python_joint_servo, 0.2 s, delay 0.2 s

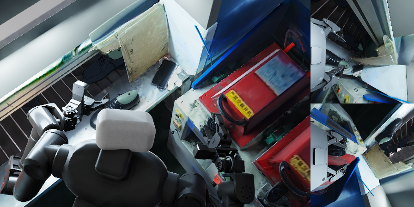R joints 48 -31 -28 -144 27 -4 38, 358 -253 258, 78 42 -47, 58 -17 80, 67. L joints 24 23 21 -158 63 73 31, 373 237 242, 80 -10 -59, -14 -99 -1, 92. Camera -113 -152 1530, 35 10 -93, 26 -96 0
right.servo_j([0.841, -0.544, -0.486, -2.508, 0.465, -0.072, 0.656])
right.gripper.move(0.067)
left.servo_j([0.420, 0.405, 0.367, -2.763, 1.094, 1.282, 0.549])
left.gripper.move(0.092)

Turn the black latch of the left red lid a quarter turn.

right.servo_j([0.897, -0.507, -0.686, -2.586, 0.322, -0.094, 0.749])
right.gripper.move(0.066)
